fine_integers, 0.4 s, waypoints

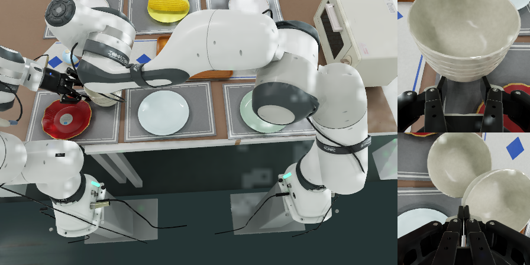R 310 246 180, 25 1 -97, 96 8 25, 4. L 323 362 42, 0 -74 -67, -100 0 0, 47. Camera -257 -12 931, 41 -2 -91, -5 -100 0
30976,24594,18038,19989,21671,2705,382,32312,36164,4238,17265,-17218,7637,4736

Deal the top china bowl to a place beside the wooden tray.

40872,10979,17490,19927,21683,2881,3,32305,36165,4224,17265,-17218,7635,4691
